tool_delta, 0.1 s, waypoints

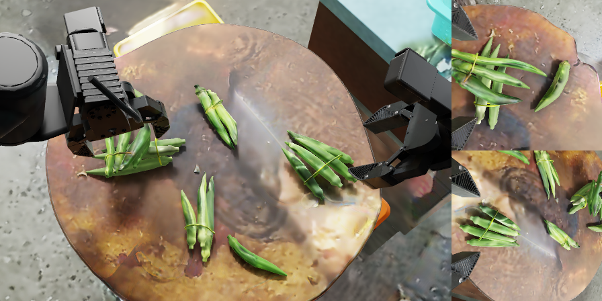R 200 683 303, -47 86 19, 38 0 93, 74. L -157 732 333, -4 99 12, 95 0 30, 97. Camera 957, 0 92 40, 100 0 0

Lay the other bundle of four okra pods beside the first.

R500500500500500500501 L502501507502500496503
